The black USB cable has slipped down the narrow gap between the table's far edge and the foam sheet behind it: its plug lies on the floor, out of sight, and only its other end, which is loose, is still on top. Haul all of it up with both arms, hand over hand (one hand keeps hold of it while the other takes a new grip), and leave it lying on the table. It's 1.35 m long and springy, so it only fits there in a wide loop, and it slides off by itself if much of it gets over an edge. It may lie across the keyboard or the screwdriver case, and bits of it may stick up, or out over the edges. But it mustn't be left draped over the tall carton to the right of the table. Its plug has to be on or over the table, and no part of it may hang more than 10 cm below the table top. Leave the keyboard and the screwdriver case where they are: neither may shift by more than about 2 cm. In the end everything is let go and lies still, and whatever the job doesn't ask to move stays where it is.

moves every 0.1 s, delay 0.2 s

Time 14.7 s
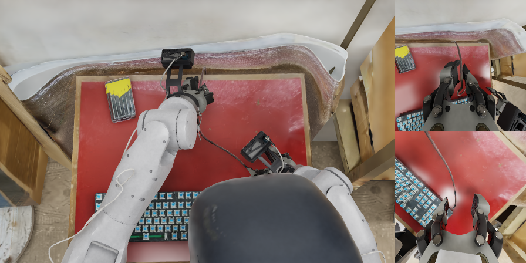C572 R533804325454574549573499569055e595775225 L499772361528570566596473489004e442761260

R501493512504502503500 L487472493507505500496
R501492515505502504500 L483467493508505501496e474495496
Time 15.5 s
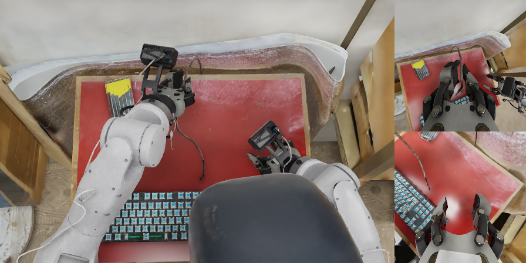C572 R532797334448563558574499567060e594775226 L490750356537557573593477471004e428759257

R495497516504501503500 L487473493507505500496e478492495
R493496518505501504500 L482465493509505500496
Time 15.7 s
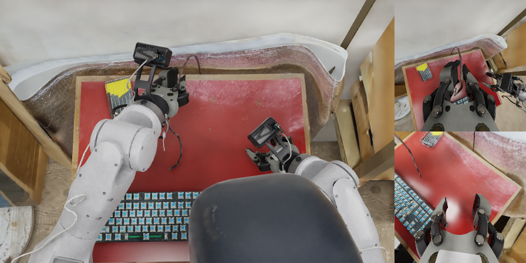C572 R531796336447560560575500567060e593776227 L488746355538554575592478468004e425758256

R495499511503501503500 L487475497507502500496
R494500511503500503500 L487478496506502500496
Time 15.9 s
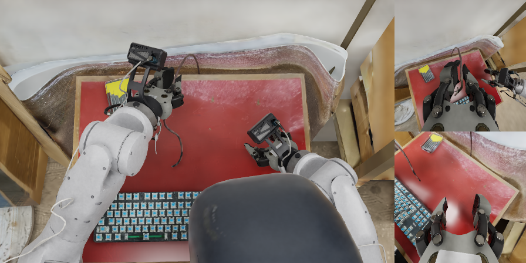C572 R530795340446556562575499566060e593776228 L485740353542550576591480463004e421756255

R491498516504500504500 L487473493507505500496
R490498519505500504500 L482466493509505499496e481491494
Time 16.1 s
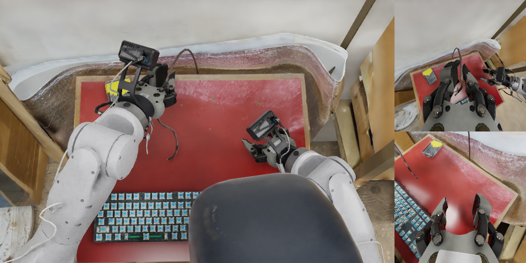C572 R529794342444553564575499566060e591776229 L483735353543547577590482461004e419755255

R494499512503500502500 L487478496506502499496e484492495
R494500512502500503505 L487478496506502501496
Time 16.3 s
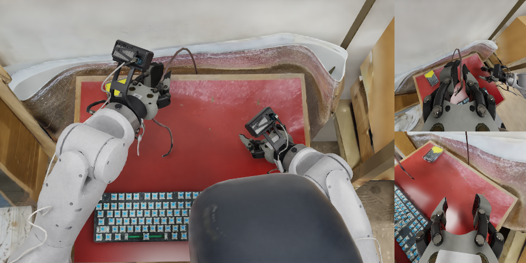C572 R527793345443549566575499566060e590777231 L481729351547543578588483456004e417754254

R491498516504500504505 L487471493508505500496
R490498518505501504500 L482464493510504500496
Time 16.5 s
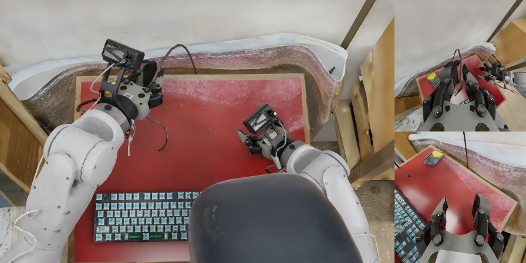C572 R526793348442546567575499566061e589777233 L478725350548539578587485454004e414753252

R493499512503501503500 L487477496506502500496
R493500512503500503500 L488478495505503500496
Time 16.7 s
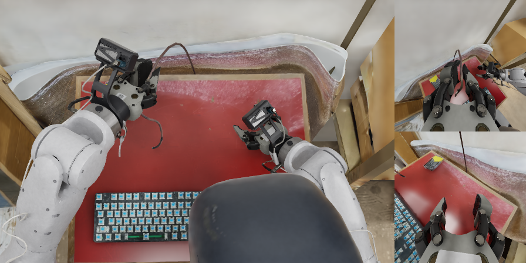C572 R524792351440542568575499566065e588777235 L476719348552535578585488449004e412752252

R491498516504500504500 L486471493507504500496
R490498518504500504500 L482465494509504499496
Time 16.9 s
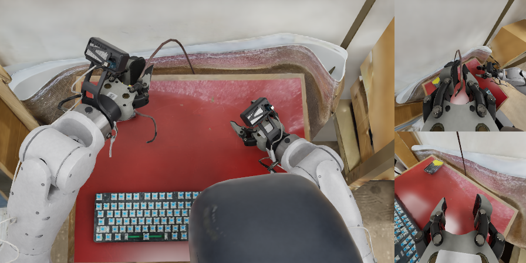C572 R522791354440539569575499566065e587777236 L474714347553532578584490447004e410751251

R493499512503500502500 L488477496506503500496
R493500512503500503500 L487477496506502500496
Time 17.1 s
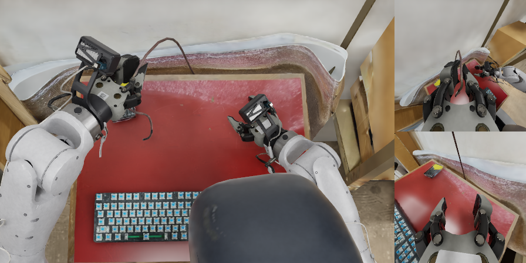C572 R520791357438535571575499566065e586777238 L471709345556528578582492443004e409750251

R492499514504500504500 L487473494507503500496
R492500514503500503500 L485472495507503499496e490491499
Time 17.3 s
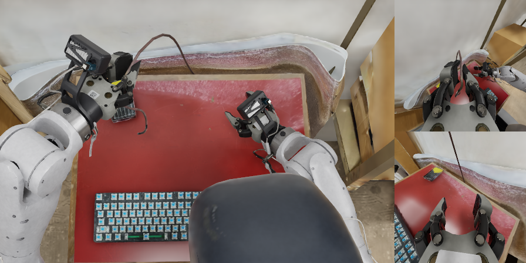C572 R519790359438532571575499566065e585777240 L469704344558525577581495441004e408749251

R493500511502500502500 L488478496505502500496e491491499
R495500508 L491485498504501500496
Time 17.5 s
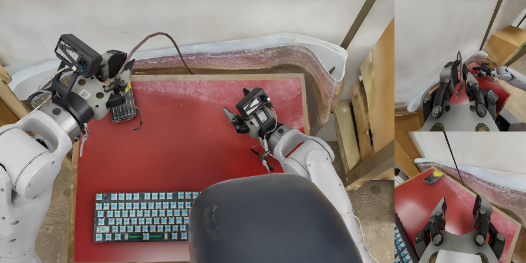C572 R517789362437528572575499566065e583777242 L467699343561521577579497439004e407748251

R495500508502500502505 L496492499
R495499510503500503505 L498497500
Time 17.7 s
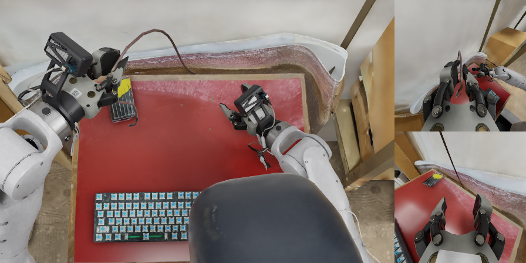C572 R516789364436526573575499566065e583777244 L465695342562518576578499437004e405746251

R495501509
R495500507502500501500
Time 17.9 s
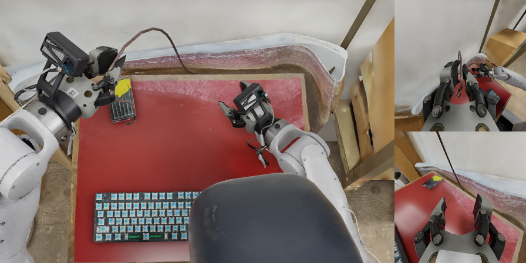C572 R515788366436523573575499566068e582777245 L464694342562517576578500437004e405746251

R495499507
R496502506501500501500
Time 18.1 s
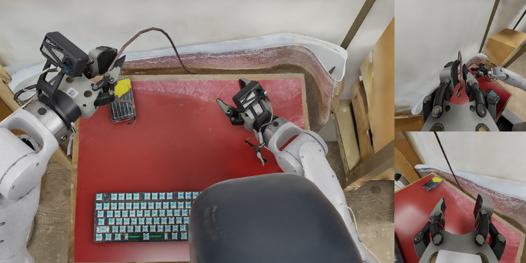C572 R514788368436521573575499566069e581777246 L464694342562517577578500437004e405746251

R496500507502500502500
R497501506
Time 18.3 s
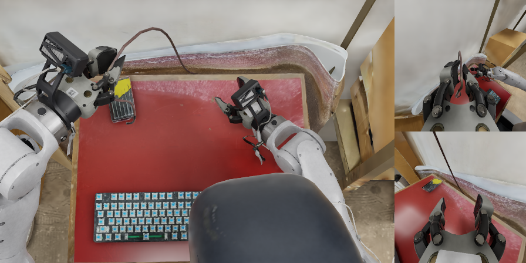C572 R513788369435519574575499566069e580777247 L464694342562517577578500437004e405746251

R498502503
R499501501
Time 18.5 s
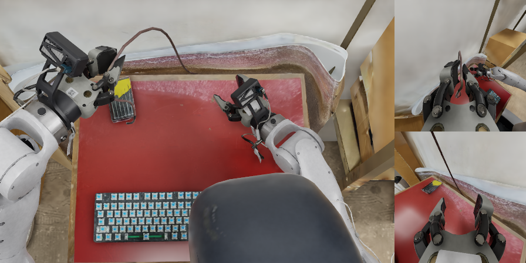C572 R513787370435518574575499566069e580777248 L464694342562517577578500437004e405746251

R499502500
hold
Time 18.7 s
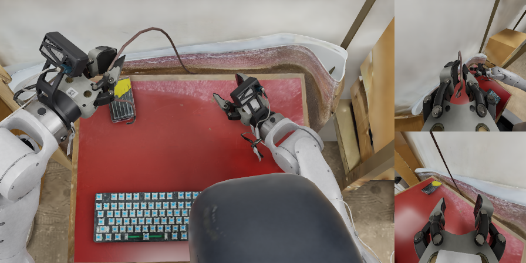C572 R512787371435517574575499566069e580776249 L464694342562517577578500437004e405746251

R500502500
R500502500
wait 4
R486501506501501501500
R473502512
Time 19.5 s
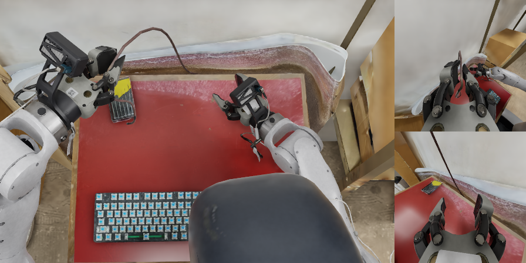C572 R512788371435518574575499566069e579776249 L464694342562517577578500437004e405746251

R467501511501499502500
R468500514501500502494
